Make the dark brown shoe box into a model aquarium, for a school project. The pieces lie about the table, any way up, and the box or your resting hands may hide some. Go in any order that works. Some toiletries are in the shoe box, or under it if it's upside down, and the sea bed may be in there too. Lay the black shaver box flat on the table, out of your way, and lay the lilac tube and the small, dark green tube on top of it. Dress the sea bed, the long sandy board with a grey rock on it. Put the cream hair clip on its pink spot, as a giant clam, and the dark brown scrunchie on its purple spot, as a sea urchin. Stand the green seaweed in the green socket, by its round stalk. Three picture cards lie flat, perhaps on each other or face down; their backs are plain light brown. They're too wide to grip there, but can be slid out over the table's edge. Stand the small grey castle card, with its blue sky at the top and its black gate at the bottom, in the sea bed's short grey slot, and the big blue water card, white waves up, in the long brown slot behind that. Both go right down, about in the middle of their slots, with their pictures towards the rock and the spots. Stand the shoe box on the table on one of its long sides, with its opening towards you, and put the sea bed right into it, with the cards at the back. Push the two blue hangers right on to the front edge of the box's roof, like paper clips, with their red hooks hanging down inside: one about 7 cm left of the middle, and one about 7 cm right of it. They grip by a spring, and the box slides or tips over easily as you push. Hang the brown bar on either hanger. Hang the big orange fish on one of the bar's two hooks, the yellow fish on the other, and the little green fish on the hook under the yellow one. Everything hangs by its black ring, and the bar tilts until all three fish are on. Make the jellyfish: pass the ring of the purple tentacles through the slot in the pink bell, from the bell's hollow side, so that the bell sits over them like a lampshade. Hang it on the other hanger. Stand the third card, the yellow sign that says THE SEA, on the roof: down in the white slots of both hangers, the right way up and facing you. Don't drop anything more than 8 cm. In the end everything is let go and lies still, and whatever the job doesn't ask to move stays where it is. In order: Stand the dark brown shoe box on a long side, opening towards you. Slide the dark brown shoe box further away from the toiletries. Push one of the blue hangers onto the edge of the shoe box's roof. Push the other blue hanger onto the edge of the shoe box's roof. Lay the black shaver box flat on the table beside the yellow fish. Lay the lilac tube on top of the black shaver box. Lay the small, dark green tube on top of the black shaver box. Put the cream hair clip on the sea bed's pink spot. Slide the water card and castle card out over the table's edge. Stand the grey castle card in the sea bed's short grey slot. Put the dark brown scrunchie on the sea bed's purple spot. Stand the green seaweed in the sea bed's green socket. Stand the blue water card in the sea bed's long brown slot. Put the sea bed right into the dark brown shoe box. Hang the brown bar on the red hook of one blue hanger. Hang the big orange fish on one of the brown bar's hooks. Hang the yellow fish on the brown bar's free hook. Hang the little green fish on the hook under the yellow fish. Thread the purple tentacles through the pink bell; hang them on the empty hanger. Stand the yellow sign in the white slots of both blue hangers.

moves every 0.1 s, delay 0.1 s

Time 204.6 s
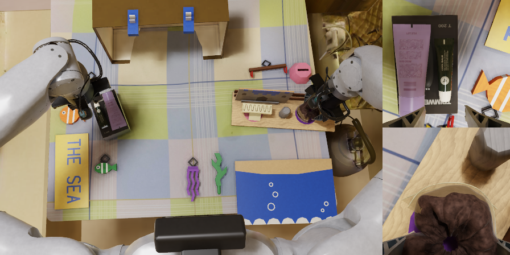C577 R582772322477597489456500590048e599649282 L432743321500600500407500463026e389659258

R499508500
R499506500
R499503500500499500514
R500501500500499500512
